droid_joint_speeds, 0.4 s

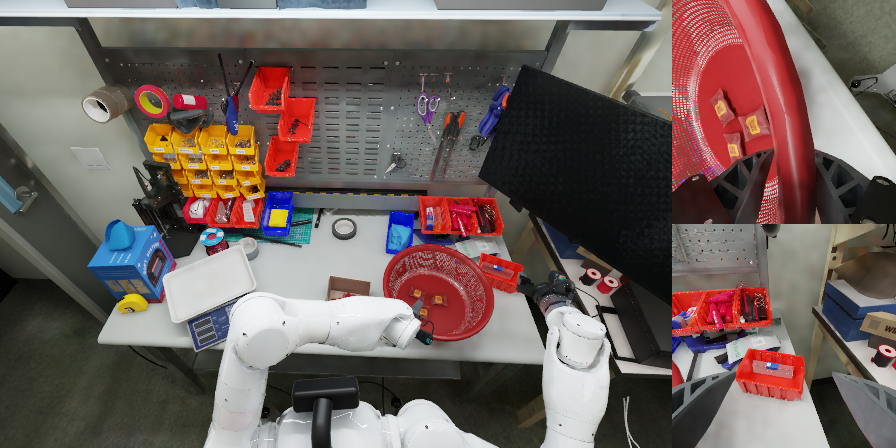R joints -143 -30 176 -104 74 59 4, 397 -638 260, 84 -28 -47, -32 -95 0, 77. L joints -57 -104 22 -95 -78 31 -26, 325 -261 147, 40 -36 -85, -60 59 -53, 23. Camera -126 -18 1120, 67 -3 -74, -6 -100 -2

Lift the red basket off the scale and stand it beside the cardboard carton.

[0.00, 0.00, 0.00, 0.00, 0.00, 0.00, 0.00, 0.00, 0.34, -0.11, 0.08, -0.06, 0.06, 0.09, 0.34, 1.00]
